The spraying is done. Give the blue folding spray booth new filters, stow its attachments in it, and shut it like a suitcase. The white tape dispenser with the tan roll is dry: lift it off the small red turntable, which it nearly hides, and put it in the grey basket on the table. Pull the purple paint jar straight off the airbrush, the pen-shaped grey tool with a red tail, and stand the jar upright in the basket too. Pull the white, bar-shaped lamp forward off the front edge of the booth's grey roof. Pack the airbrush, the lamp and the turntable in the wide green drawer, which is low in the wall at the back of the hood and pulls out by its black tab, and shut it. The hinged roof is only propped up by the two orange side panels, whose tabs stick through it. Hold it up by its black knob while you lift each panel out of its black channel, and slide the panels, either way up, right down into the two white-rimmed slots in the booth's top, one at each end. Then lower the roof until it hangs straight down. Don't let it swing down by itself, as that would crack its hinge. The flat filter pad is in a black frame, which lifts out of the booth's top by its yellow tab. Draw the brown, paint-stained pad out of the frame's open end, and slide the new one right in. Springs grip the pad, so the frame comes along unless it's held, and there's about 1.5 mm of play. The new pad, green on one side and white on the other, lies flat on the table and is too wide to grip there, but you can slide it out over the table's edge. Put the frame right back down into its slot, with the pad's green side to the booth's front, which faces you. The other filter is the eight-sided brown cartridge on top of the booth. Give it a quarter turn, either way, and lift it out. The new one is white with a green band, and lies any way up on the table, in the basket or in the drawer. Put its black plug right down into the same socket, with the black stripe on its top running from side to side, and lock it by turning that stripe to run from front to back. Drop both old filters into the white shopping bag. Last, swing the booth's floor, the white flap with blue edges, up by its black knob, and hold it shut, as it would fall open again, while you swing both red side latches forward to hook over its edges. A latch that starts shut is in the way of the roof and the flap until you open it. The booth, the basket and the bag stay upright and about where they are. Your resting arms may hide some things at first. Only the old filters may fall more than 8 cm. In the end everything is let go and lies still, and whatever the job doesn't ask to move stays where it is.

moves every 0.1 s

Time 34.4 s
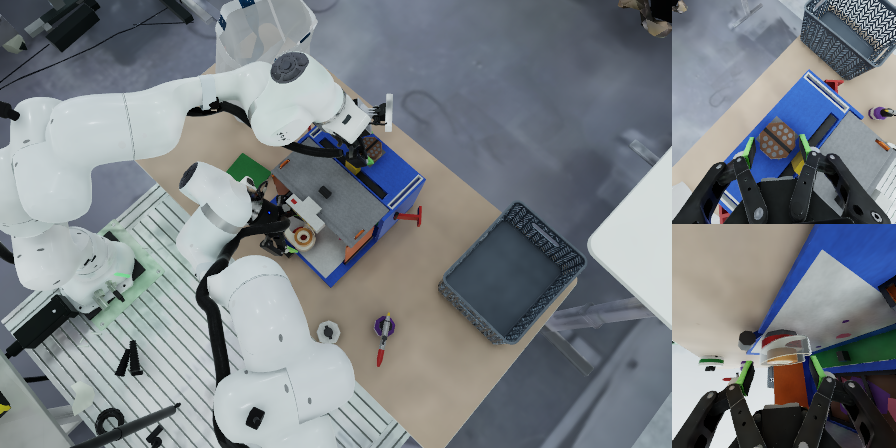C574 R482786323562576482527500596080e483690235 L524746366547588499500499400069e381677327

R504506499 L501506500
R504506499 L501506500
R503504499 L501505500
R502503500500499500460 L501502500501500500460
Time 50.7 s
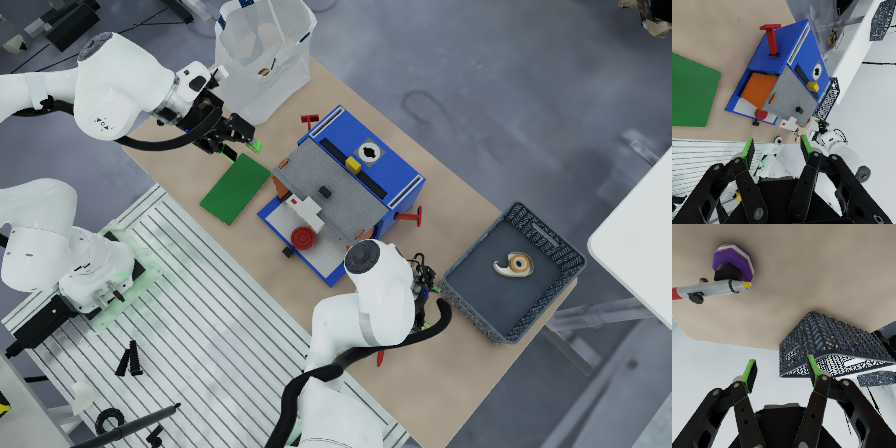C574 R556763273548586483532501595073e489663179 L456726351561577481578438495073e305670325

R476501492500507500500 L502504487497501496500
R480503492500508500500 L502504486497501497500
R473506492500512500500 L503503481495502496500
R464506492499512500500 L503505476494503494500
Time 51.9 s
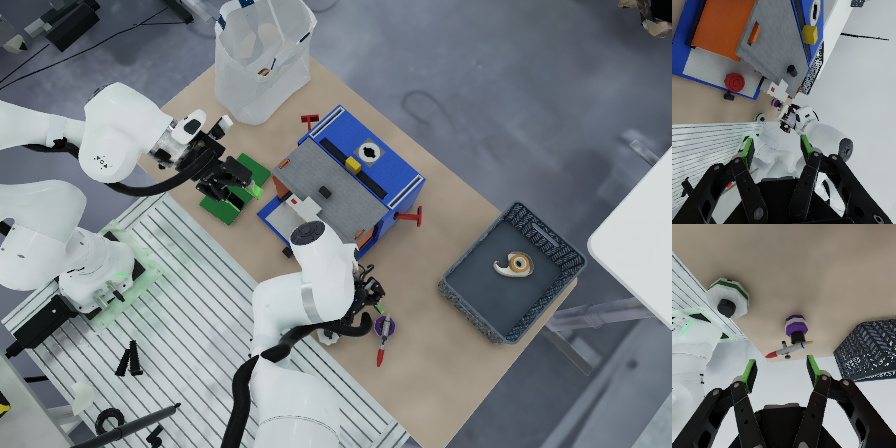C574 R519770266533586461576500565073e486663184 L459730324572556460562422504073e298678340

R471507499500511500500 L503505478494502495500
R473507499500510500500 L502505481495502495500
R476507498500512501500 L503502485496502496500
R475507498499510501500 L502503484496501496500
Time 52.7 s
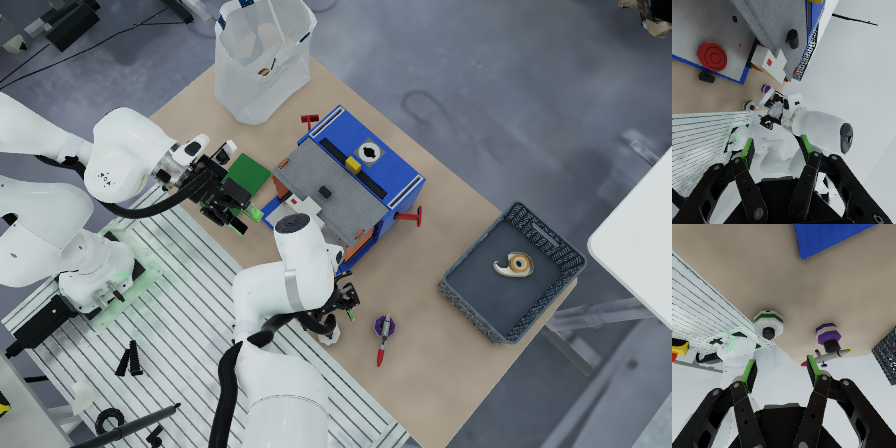C574 R503775264522586454590500543073e486664190 L460732312576544451554417509073e301684355

R490503499500503500500 L502502493
R492502500500503501500 L501502495498500498500
R492502499500503501500 L501503495
R491502500500503500500 L500503493498501498500e505504508
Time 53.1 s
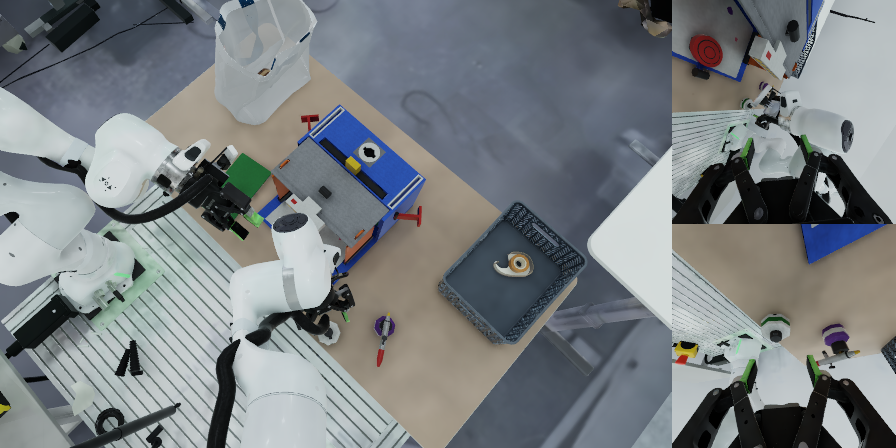C574 R500776264520586453592500540073e486664190 L460732310576541450553416510073e303686358

R491502500500503500500 L501502494
R494501500 L501501497
hold
L501502500
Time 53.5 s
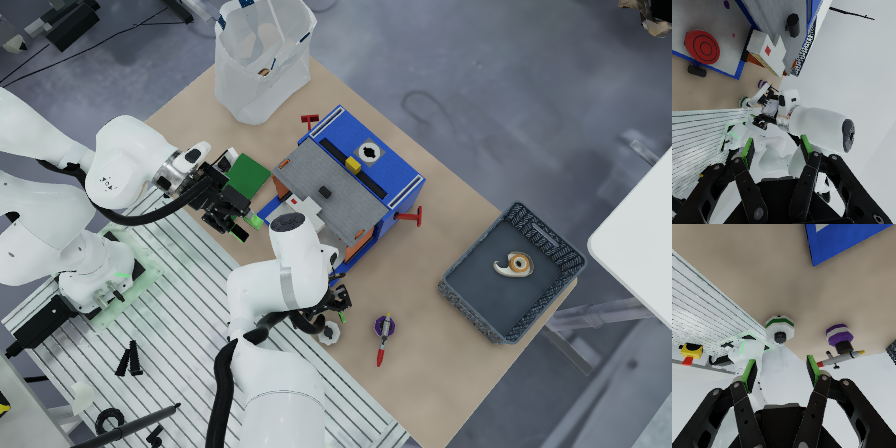C574 R498776264519586453593500537073e486664191 L460732309576540449552415511073e304686359

L501502500
hold
hold
hold
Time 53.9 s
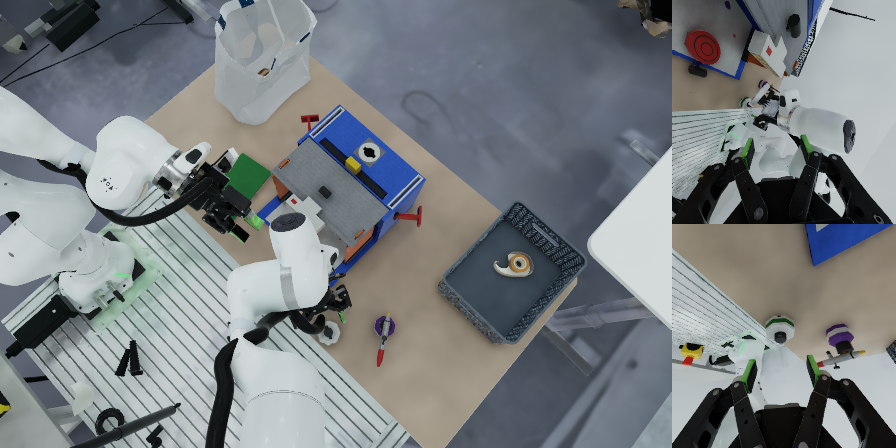C574 R498776264519586453593500537073e486664191 L461732309576540449552415511073e304685359

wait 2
R500514498
R500527497
R501536496
R503533495501501499500
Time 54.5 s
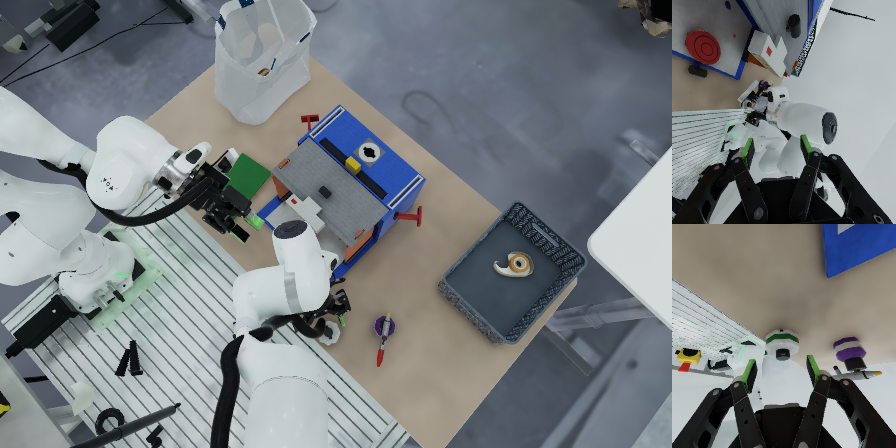C574 R498787263518586452593501537073e487665195 L461733309576540449552415511073e304685359

R503526494
R504523492
R503512496500500500460
R502504499500500500460
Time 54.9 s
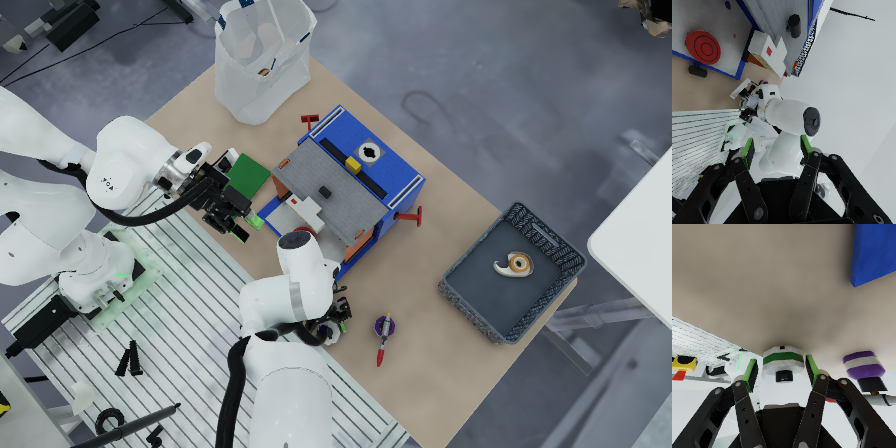C574 R498794260518586452593501536066e488666197 L461733309576540449552415511073e304685359

R501498502501500500460
R500499500500500499460
R500500499500500499460
R500500499500500500460
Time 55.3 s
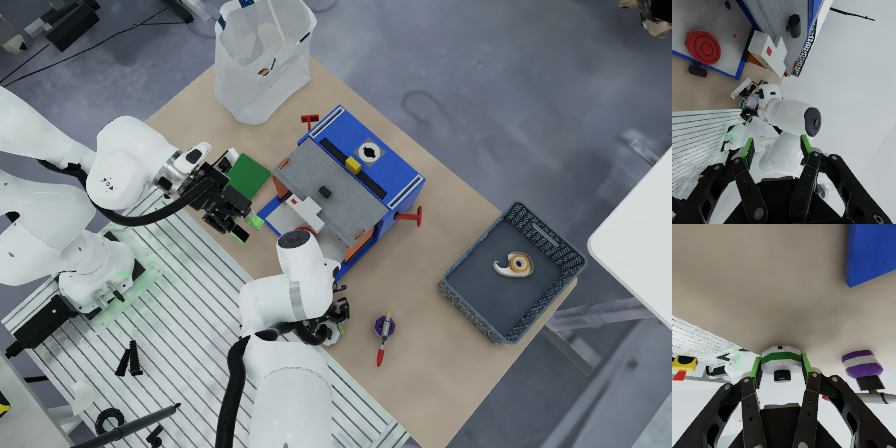C574 R498794260518586452593500536056e488666197 L461733309576540449552415511073e304685359

R501500500500500500460
hold
hold
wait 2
R500482501501500500490
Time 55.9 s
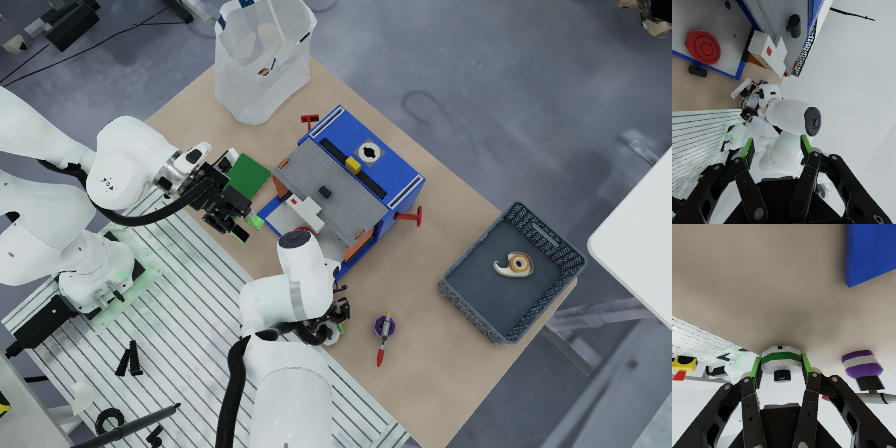C574 R499793260518586453593500536056e488666196 L461733309576540449552415511073e304685359

R499464501502500501490
R495460504506501506490
R492472507510502510490
R494486509513503512490
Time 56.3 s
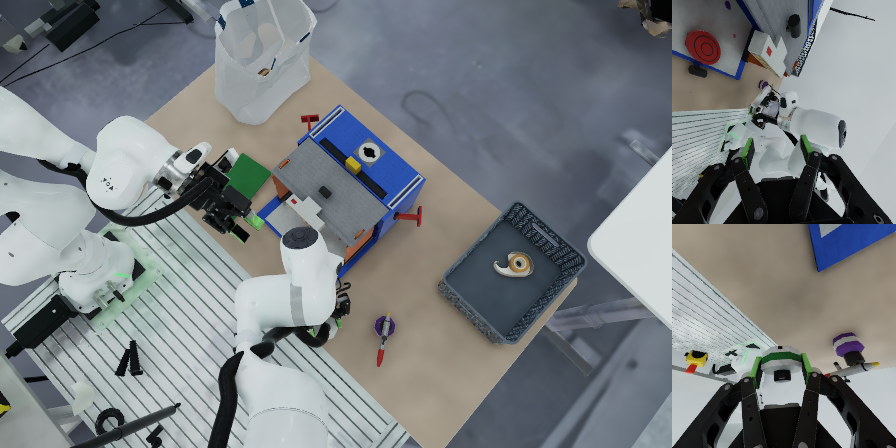C574 R497780264509592463594505535056e485663184 L461733309576540449552415511073e304685359

R494488509514502513490
R492488509514502513490
R491488509513503512490
R491489510513503512490
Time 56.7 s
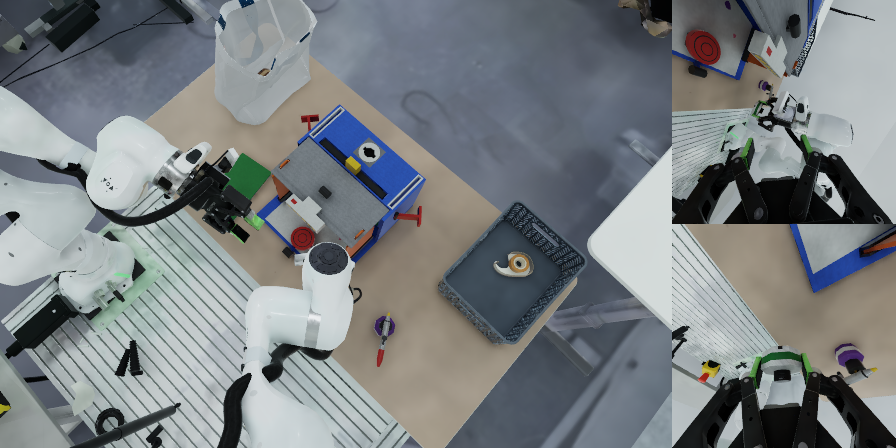C574 R494774268490598483593515533056e484663172 L461733309576540449552415511073e304685359

R492488510514502513490
R492488509514502513490
R491487509514503513490
R490487510514503513490
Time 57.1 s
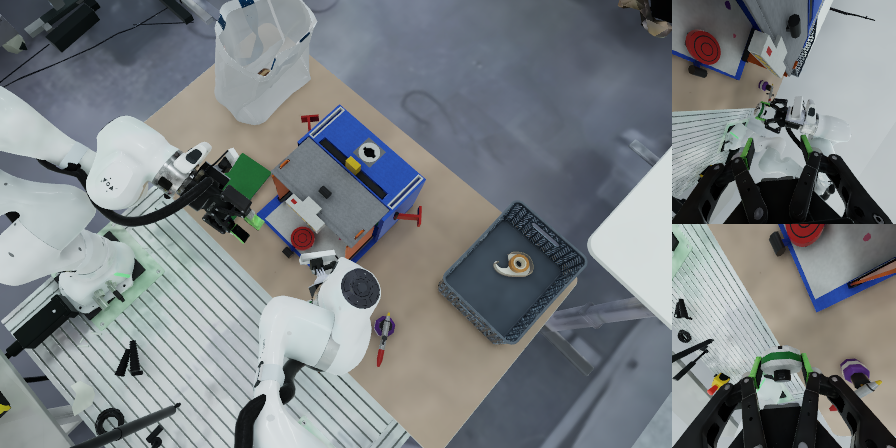C574 R490768273471596504590526534056e484663162 L461733309576540449552415511073e304685359

R491487511514502513490
R492488511514502512490
R492487511514503512490
R491487510514503513490
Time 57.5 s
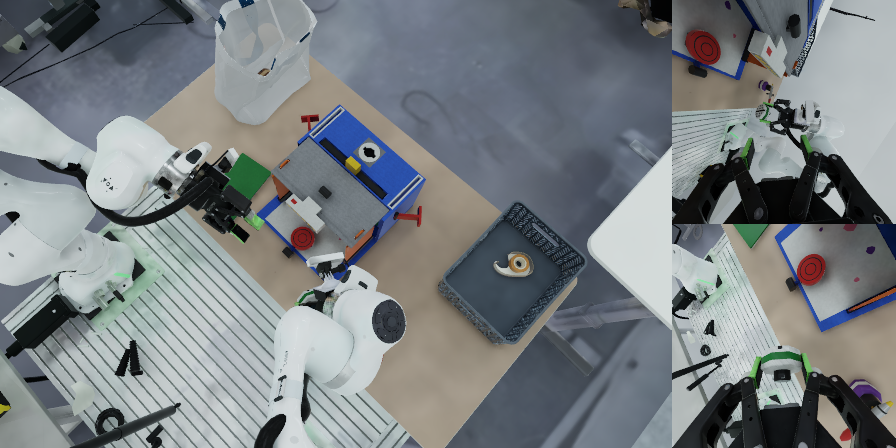C574 R487762278455586524586535537056e485665155 L461733309576540449552415511073e304685359

R491486510514503513490
R491487512514503512490
R491486513515502512490
R489484515515502513490
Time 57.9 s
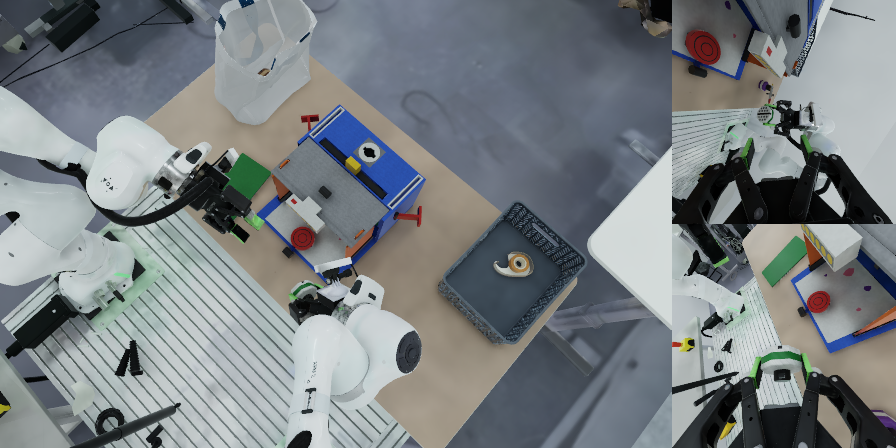C574 R483756283442569542580542542056e489666151 L461733309576540449552415511073e304685359

R489483518514503513490
R486482522514503512490
R485481525514503512490
R484481527514503513490
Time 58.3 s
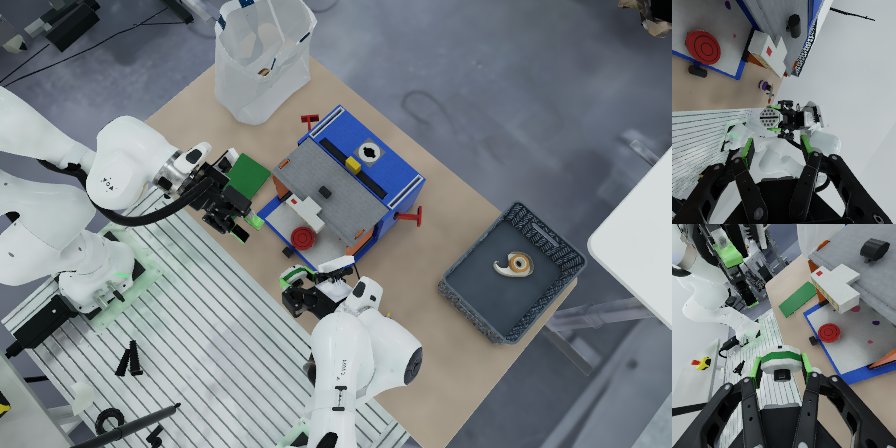C574 R477748292433547557574547549056e493666152 L461733309576540449552415511073e304685359

R484479529514502512490
R485481526513502511490
R487483524512502510490
R493491513507502506490
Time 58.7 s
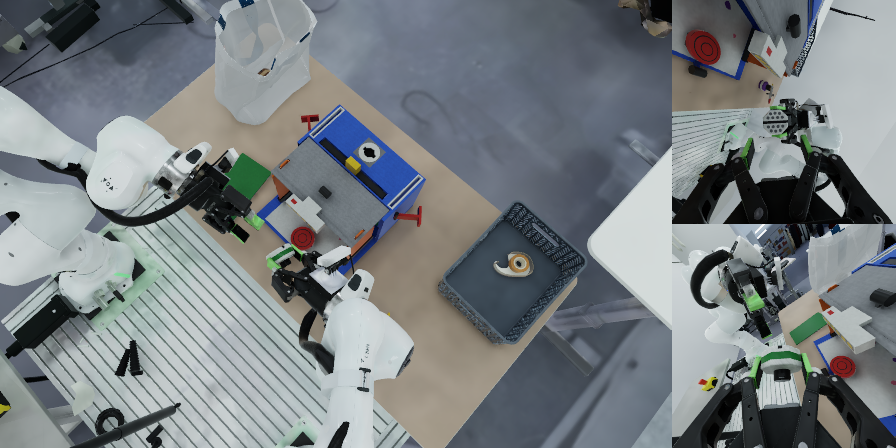C574 R471740302429526565568548555056e496665158 L461733309576540449552415511073e304685359

R499498505
hold
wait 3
L508506493
L517511486
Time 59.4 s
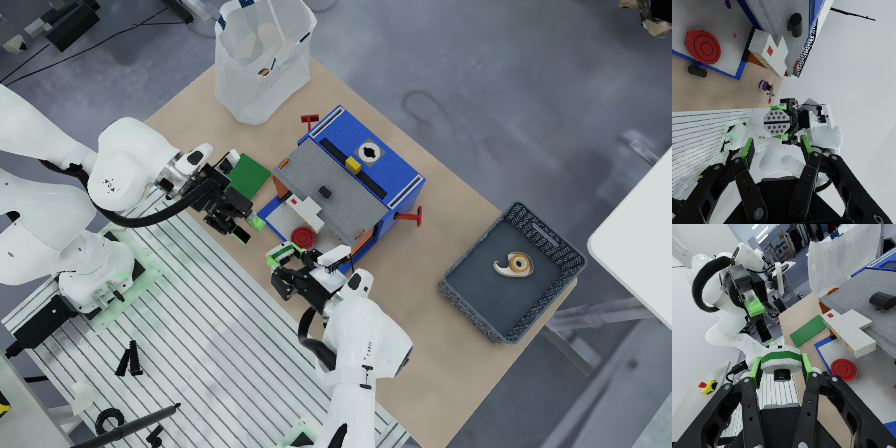C574 R471740302429525566568549555056e496664159 L462734307576541449552415511073e308685361

L524514480500500501500
L525512482
L520510489
L516509491
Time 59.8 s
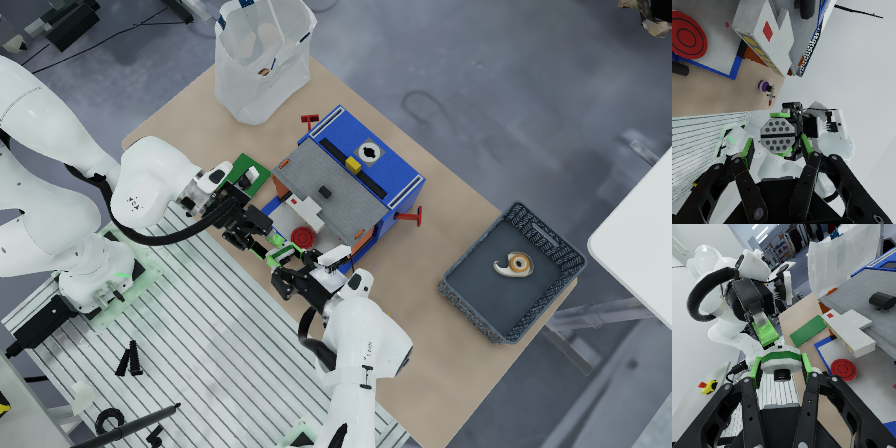C574 R471740302429525566568549555056e496664159 L471739300576542450553416511073e324685367

L508505495500501500460
L502500499500501500460
L498499503500500500460
L498500501500500500460
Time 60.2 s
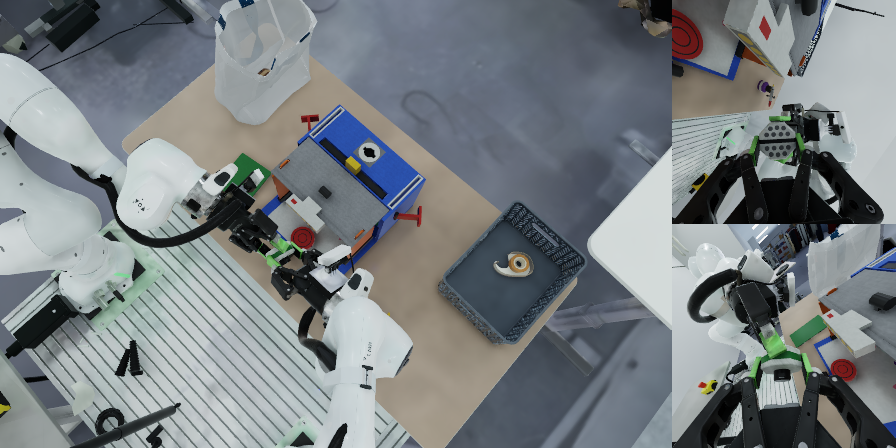C574 R471740302429525566568549555056e496664159 L473740300575541449553416510056e328685368

L499500499500500500460
L499500499500500500460
L499500499500500500460
hold
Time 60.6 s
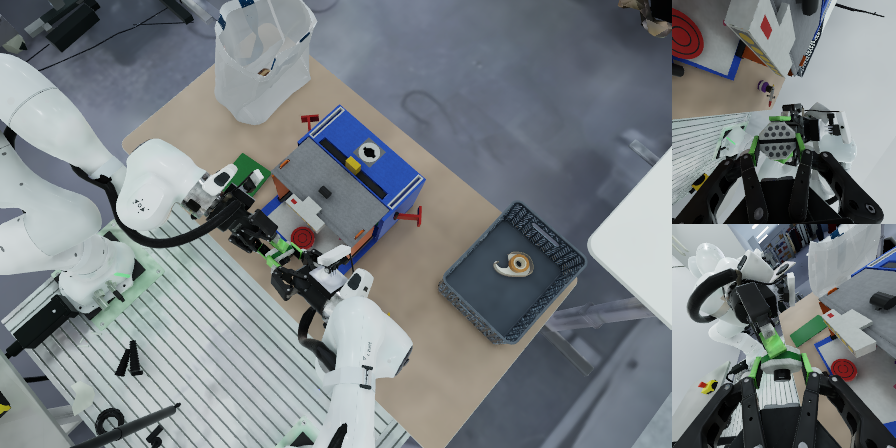C574 R471740302429525566568549555056e496664159 L473740300576542449553416510056e328685368

hold
hold
hold
R500500500500500500520
R500500500500500500520
